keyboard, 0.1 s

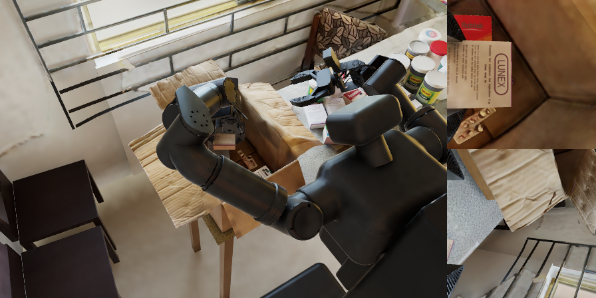R 245 1041 998, -85 51 12, 13 -2 99, 94. L 11 1077 811, -7 97 24, 100 8 -1, 73. Camera 1209, 1 81 58, 100 -1 0

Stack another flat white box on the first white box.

R> d1 r17 s7 q3 L> d3 r22 s7 i1 e5 x19
